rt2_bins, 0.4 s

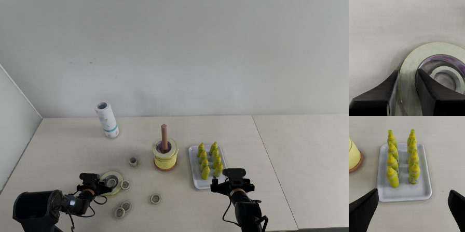R 217 -303 204, 76 -5 -65, -4 -100 3, 99. L 299 286 21, 73 -6 -68, -9 -100 -1, 25. Camera -92 -54 963, 66 -4 -75, -4 -100 2

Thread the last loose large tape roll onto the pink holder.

0 128 128 128 128 128 128 0 122 137 148 129 129 127 255
